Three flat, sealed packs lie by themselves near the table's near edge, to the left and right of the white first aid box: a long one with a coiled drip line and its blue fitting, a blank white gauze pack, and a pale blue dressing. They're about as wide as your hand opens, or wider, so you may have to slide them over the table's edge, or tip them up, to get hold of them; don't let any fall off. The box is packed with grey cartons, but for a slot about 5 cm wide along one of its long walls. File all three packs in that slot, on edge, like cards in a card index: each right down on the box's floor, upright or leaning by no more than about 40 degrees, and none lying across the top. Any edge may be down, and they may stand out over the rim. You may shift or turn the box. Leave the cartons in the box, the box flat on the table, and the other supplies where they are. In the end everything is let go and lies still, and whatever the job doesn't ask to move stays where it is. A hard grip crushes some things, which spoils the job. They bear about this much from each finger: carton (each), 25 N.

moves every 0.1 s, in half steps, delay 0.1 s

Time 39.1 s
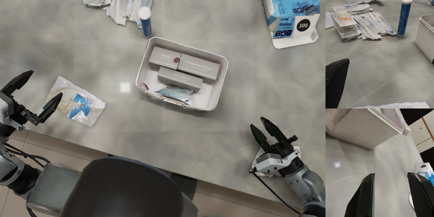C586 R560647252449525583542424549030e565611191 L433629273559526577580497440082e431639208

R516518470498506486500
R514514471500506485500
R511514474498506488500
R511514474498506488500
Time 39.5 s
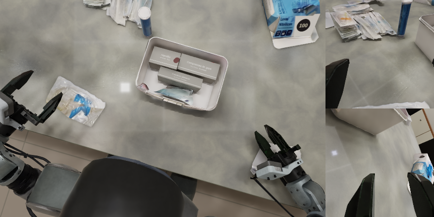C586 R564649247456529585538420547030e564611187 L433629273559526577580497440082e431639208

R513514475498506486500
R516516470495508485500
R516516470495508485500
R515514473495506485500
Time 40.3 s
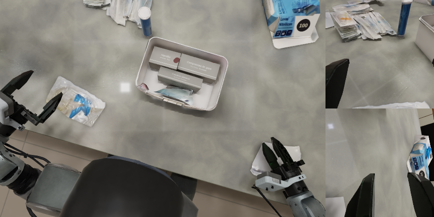C586 R570653239471539587527416547030e562608179 L433629273559526577580497440082e431639208

R511508482494506487500
R513510480494506487500
R514510477491508484500
R517514472489508483500
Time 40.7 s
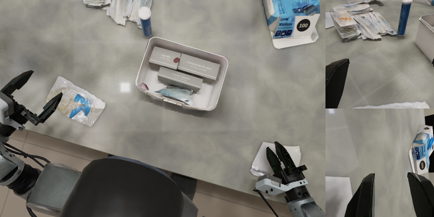C586 R574655236479544587521415548030e561605176 L433629273559526577580497440082e431639208

R514510477489508484500
R510506485493506490500
R509508481491506490500
R509508483493506490500
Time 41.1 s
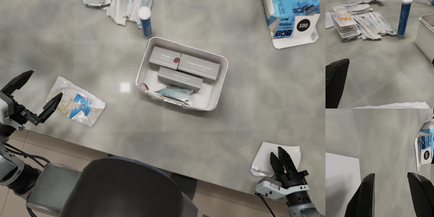C586 R577656233488550586516416551030e560603173 L433629273559526577580497440082e431639208

R511508482491506490500
R509508483491506490500
R506510479491506492500
R506508484493506492500
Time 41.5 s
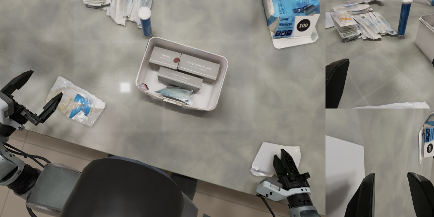C586 R579657231494554584511417554030e559601172 L433629273559526577580497440082e431639208

R506508484492506494500e498484494
R500508485493504498500e499486498
R500508485493504498500
R500506485496504499500
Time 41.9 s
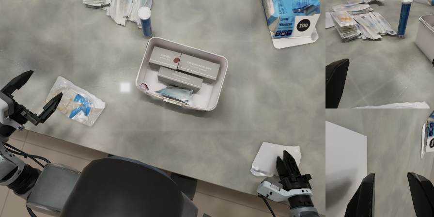C586 R581657230499556583508418556030e559599171 L433629273559526577580497440082e431639208

R501508483493504498500
R502506485493504498500
R502506485493504496500
R502506485493506496500
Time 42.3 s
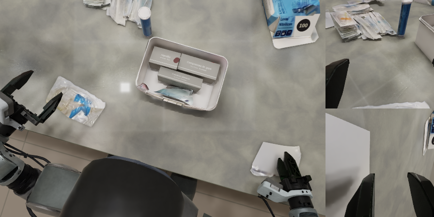C586 R582658229502558582507419558030e559598171 L433629273559526577580497440082e431639208

R502506485493506496500
R502506485493506498500
R502506485493506498500
R504508484495506497500
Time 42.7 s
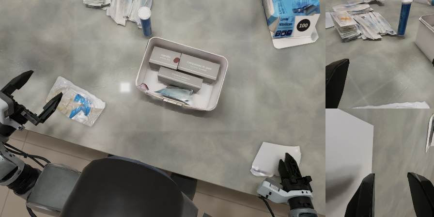C586 R583658228506560580505420560030e558597170 L433629273559526577580497440082e431639208

R504508484495506497500
R501508483493504498500
R496506487494502500500
R494506487
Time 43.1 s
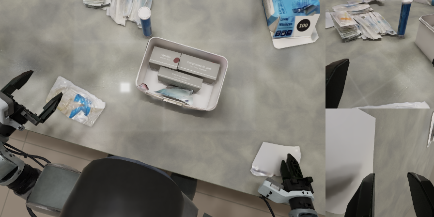C586 R584658228510561579505421561030e558597169 L433629273559526577580497440082e431639208

R494506487
R494508487
R495506491
R494504495
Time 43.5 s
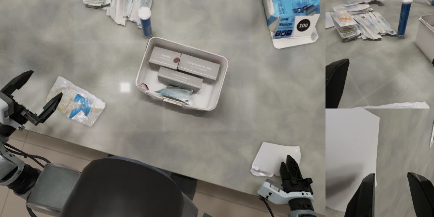C586 R584658227510562578505421562030e558597169 L433629273559526577580497440082e431639208

R496504495
R497502497
hold
hold
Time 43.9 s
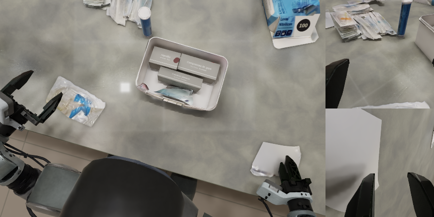C586 R583659226509562578505422562030e558597169 L433629273559526577580497440082e431639208

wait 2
R509504508
R516508518
R521512521
R521512521
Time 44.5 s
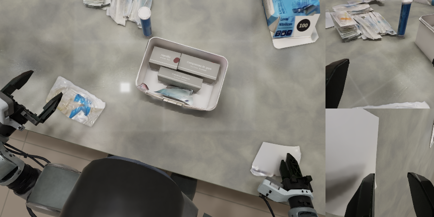C586 R585659229510561578505421561030e558598170 L433629273559526577580497440082e431639208

R522514517
R522514518
R522514518
R518510511
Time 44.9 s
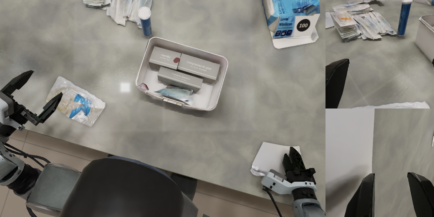C586 R588662233510562578505421561030e560602174 L433629273559526577580497440082e431639208

R515516508
R513524509
R509520508
R503522497
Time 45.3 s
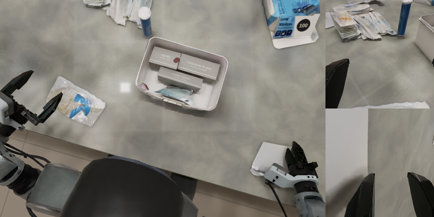C586 R591664236510561579507421561030e562606177 L433629273559526577580497440082e431639208

R501522496
R499514496
R495510491
R486508481
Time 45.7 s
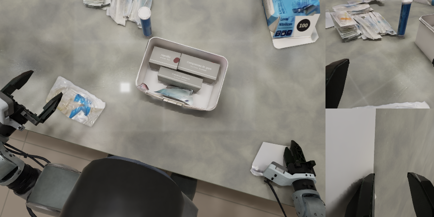C586 R591666236510560579507420560030e562608178 L433629273559526577580497440082e431639208

R481506477
R475506472
R474506474
R474506474
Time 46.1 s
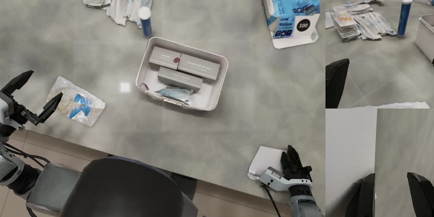C586 R589666232511560579507420560030e560606175 L433629273559526577580497440082e431639208

R474506476
R476506476
R483506484
R485506484
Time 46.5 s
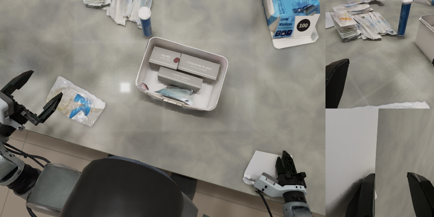C586 R585666229511560579506420560030e558604171 L433629273559526577580497440082e431639208

R484506482
R484506480
R484508482
R485508484
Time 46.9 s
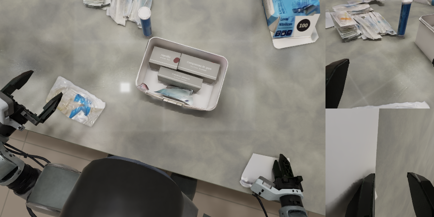C586 R583666227511560579506420560030e557603170 L433629273559526577580497440082e431639208

R485506484
R487508483
R487508485
R490508486
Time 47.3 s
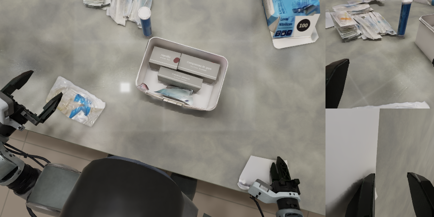C586 R581666225511560579506420560030e556602168 L433629273559526577580497440082e431639208

R490508486
R490508486
R489508484
R489508484
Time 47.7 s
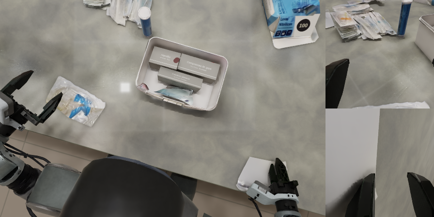C586 R580666224511560579506420560030e556602167 L433629273559526577580497440082e431639208

R490508486
R490508486
R490508486
R487508485
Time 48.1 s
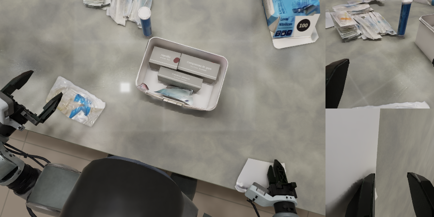C586 R579666223511560579506420560030e555601167 L433629273559526577580497440082e431639208

R489508484
R489508484
R492508488
R493508490
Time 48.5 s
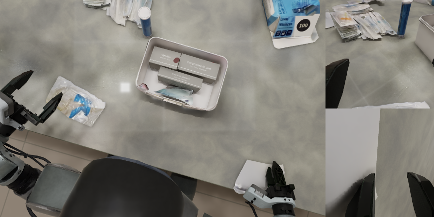C586 R578666222511560579506420560030e555601166 L433629273559526577580497440082e431639208

R493508492
R495508491
R496508493
R495508491
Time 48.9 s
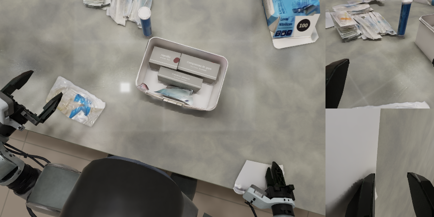C586 R578666222511560579506420560030e554601166 L433629273559526577580497440082e431639208

R496506493
R496506493
R496506495
R496506495
R493506483
R491506471
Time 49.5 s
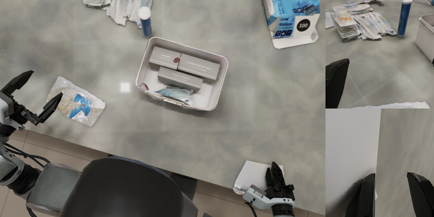C586 R577666221511560579505420560030e554600166 L433629273559526577580497440082e431639208

R491504471
R494504479
R498490488
R500478494
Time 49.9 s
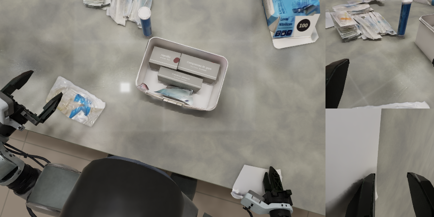C586 R576666218510561579505421561030e553599164 L433629273559526577580497440082e431639208

R499466496
R499456504508500500500
R499460502514502498511
R495470497516502497511
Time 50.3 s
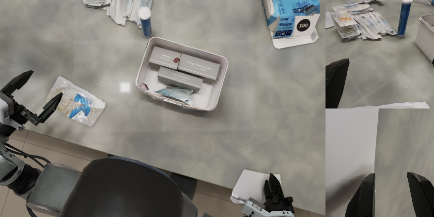C586 R575663213509565575505424565032e552594163 L433629273559526577580497440082e431639208

R494480495514502498506
R493486490512498497500
R491488484512498498500
R493490483510500499500
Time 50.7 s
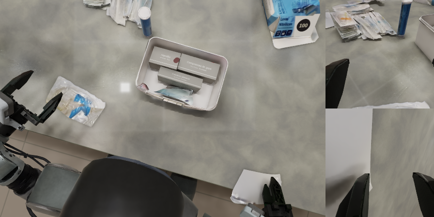C586 R573661211510561579506420560041e550593161 L433629273559526577580497440082e431639208

R492494479508500500500
R489494478510500497500
R490494480508500498500
R489494478508502498500
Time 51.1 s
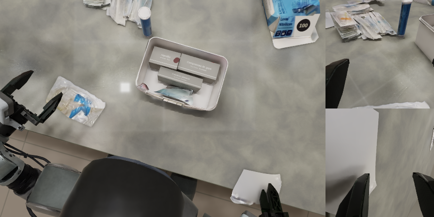C586 R571660207509558581505418558041e548593160 L433629273559526577580497440082e431639208

R489494478510500499500
R491494478510502499500
R489494478508500500500
R487494479510500499500
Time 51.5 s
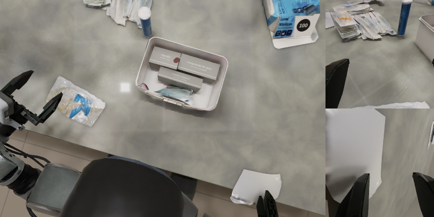C586 R569660203510555583505417555041e546593159 L433629273559526577580497440082e431639208

R489496478508500498500
R489496476508500498500
R489494476508500500500
R489494476508500500500
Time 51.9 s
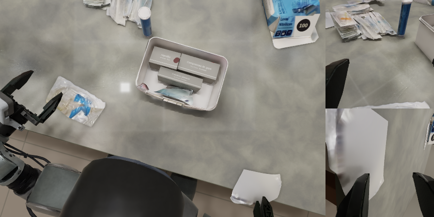C586 R567660199510552585505415552041e544594157 L433629273559526577580497440082e431639208

R488496474508500500500
R486498473508502500500
R489498476508502498500
R490504480510500497500
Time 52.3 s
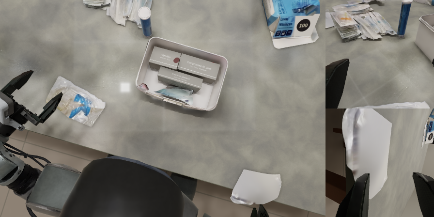C586 R564660194510550586505413549041e543595156 L433629273559526577580497440082e431639208

R490510482512500498500
R493512483510500499500
R493518483508500500500
R495522489508500500500
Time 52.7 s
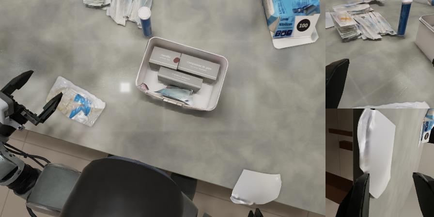C586 R563662191511545589504411545041e542600156 L433629273559526577580497440082e431639208

R496522493508500500500
R498520494506500498500
R499518496506500498500
R498516501506500500500
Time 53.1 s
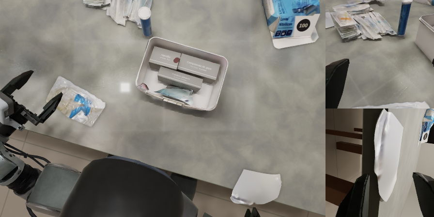C586 R563666191511541590504409541041e541606157 L433629273559526577580497440082e431639208

R500514500506500500500
R499510504
R500506506
R499502511
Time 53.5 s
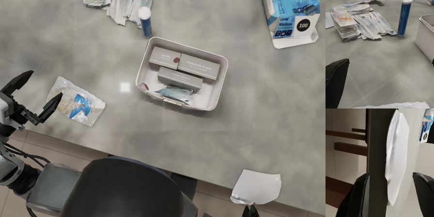C586 R563669192511539591504408539041e542610159 L433629273559526577580497440082e431639208

R500502513
R502500514
R502498514506500498500
R503498510506500498500
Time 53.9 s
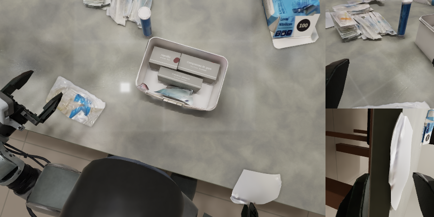C586 R562671193510540591504408540041e542610159 L433629273559526577580497440082e431639208

R503496510
R503496510
R501496510
R503494512
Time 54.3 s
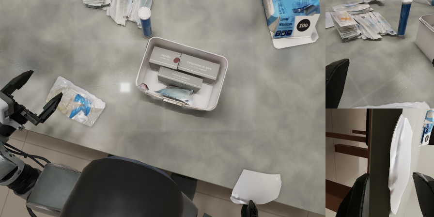C586 R562671194510540591504408539041e542611159 L433629273559526577580497440082e431639208

R503494512
R505492511
R507492510
R507492510
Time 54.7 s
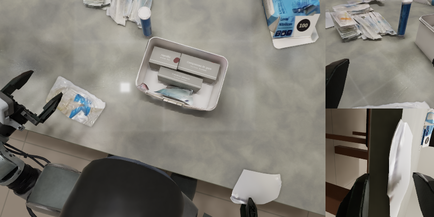C586 R562671196509540591504408540041e542611159 L433629273559526577580497440082e431639208

R509492510
R509492508
R508492506
R507492504
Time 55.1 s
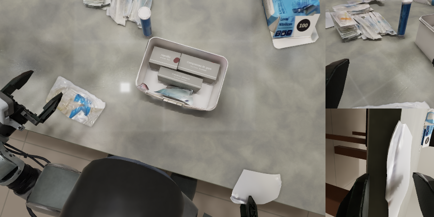C586 R562671197509540591504408539041e542611159 L433629273559526577580497440082e431639208

R507492504
R507492502
R507492502
R505492503
